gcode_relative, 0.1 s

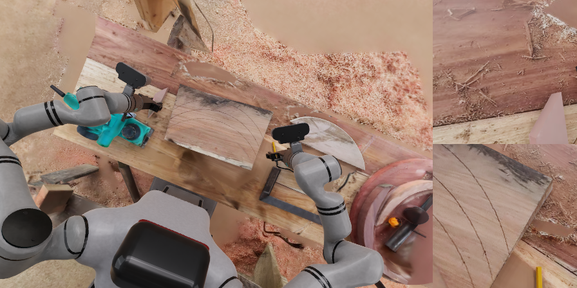R 313 -250 82, 0 0 -100, 57 -82 0, 63. L 301 226 24, 17 -18 -97, -14 -98 15, 30. Camera 322 -4 920, -8 -4 -100, 39 -92 0

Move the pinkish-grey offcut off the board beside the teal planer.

T1 G91 G1 X0.0 Y0.0 Z0.0 A0.0 B0.0 C0.0 S64.2
T2 G91 G1 X-0.3 Y0.4 Z-0.3 A0.0 B0.0 C0.0 S45.6
